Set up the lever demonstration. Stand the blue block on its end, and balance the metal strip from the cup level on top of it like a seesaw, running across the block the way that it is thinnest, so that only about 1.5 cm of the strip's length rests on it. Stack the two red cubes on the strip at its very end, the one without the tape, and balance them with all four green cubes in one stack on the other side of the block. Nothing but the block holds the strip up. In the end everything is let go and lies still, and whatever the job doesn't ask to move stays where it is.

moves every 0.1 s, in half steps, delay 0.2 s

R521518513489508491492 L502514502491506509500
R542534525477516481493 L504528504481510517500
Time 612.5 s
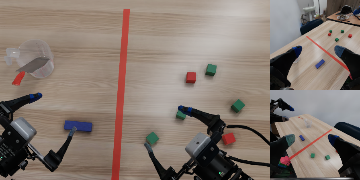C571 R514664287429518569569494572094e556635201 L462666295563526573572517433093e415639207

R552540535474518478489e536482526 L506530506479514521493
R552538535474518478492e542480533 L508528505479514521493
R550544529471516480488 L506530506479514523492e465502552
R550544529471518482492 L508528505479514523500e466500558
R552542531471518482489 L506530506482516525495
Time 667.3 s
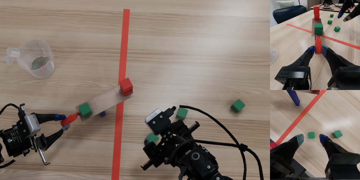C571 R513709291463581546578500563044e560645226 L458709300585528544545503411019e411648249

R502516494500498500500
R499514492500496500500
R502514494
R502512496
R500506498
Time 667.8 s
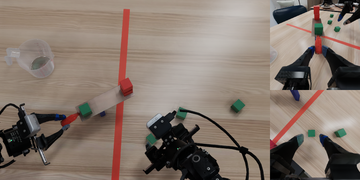C571 R514713290462581545576500565044e560645226 L458709300585528544545503411019e411648249

hold
hold
hold
R492520507502498500508
R487540513502498500508 L500502500
R487540513500500500505
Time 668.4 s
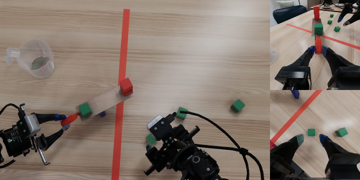C571 R514715290462581545576500565046e559646227 L458709300585528544545503411019e411648249

R493532512
R499516508500500500460
R500506504500500500460
R502500504500500500460
R500498502500500500476
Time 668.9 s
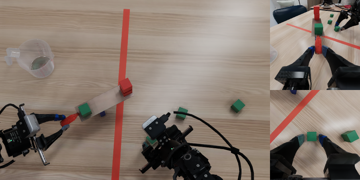C571 R512722291461581545576500565032e554650229 L458709300585528544545503411019e411648249

R500498502500500500476
R502500502500500500476
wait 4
R496470500
R490440501500502500490
R488438503
R472448508502504500490
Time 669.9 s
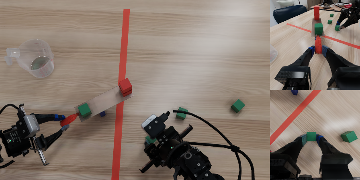C571 R511721291461581543575501566024e555649229 L458709299585528544545503411019e411648249

R457454513500508500490
R449456513502508504490
R445460518504508502490
R441462520502508500490
R435460518502506504490
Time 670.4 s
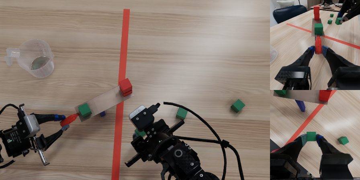C571 R504708293464581546579500561024e554650229 L458709299585528544545503411019e411648249

R439460520502508502490
R439462518500510500490
R435460520502508504490
R437462520502508502490e443522520
R443466518502508500490e441518520
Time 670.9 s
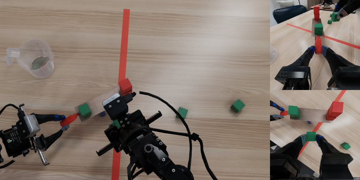C571 R489699298468581549583500555024e544656234 L458709299585528544545503411019e411648249

R445468516500508504490
R467480510
R473492512500504500490
R477502514
R477504512500504500490
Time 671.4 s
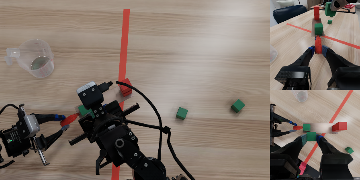C571 R477692302470580551586500550024e533659239 L458709299585528544545503411019e411648249

R483502511
R485502509e493498520
R487500509e497496522
R487500511502502500490
R487502509
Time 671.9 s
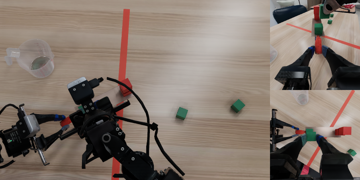C571 R473693304471581552587500549024e528659242 L458709299585528544545503411019e411648249

R484500507
R492498507
R498498504
hold
hold
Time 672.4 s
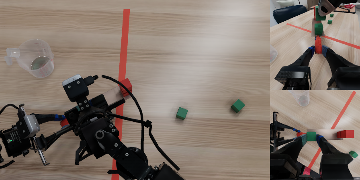C571 R470694305471581552588500548024e527659245 L458709299585528544545503411019e411648249

R498506502
R496512502
R498514498
R498514498
R498514496
R498514496500500500490e509498507
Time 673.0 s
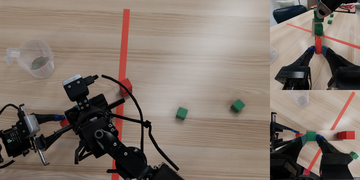C571 R470695307472580553588499547024e526659245 L458709299585528544545503411019e411648249

R498508496e509498507
R504504500
R504502502500500498517
R504500502500500500517
R504500500500500500515
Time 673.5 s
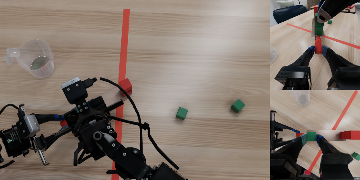C571 R469697306471580553588500548025e527659245 L458709299585528544545503411019e411648249

hold
hold
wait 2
R505478490
R511454479
R529460482502508500500
